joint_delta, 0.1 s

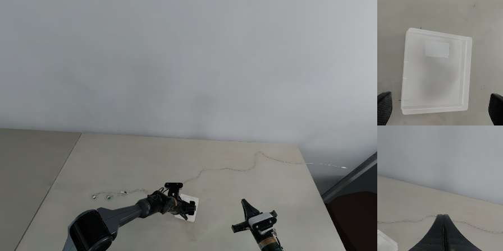R joints 16 36 -10 -19 -13 14, 241 -219 254, 93 34 -13, 35 -94 5, 0. L joints -38 103 -56 -14 23 -27, 273 13 79, 27 -34 -90, -14 -94 31, 99. Camera -60 -3 964, 69 1 -72, 5 -100 3

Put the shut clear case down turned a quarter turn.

R504499498516498482500 L488504507555490418501
